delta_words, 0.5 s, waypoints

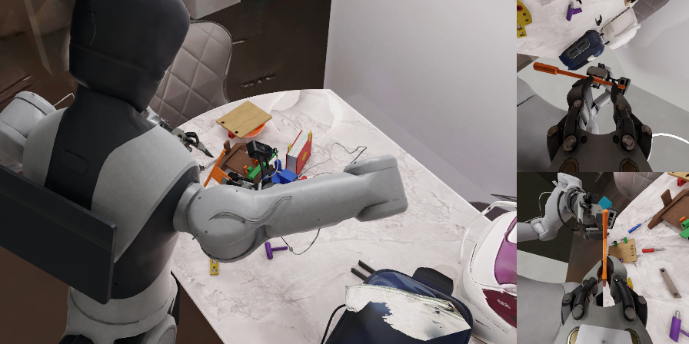R -85 1193 1114, -71 29 64, 63 66 40, 5. L -137 1189 1183, 85 25 -47, 53 -50 69, 28. Camera 1398, 0 72 69, 100 0 0

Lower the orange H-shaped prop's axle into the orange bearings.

R right 2 down 10 near 32 tipaway 14 ccw 5 tipleft 8 close 5 L left 1 up 12 near 11 tipnear 19 ccw 8 tipleft 8 close 1
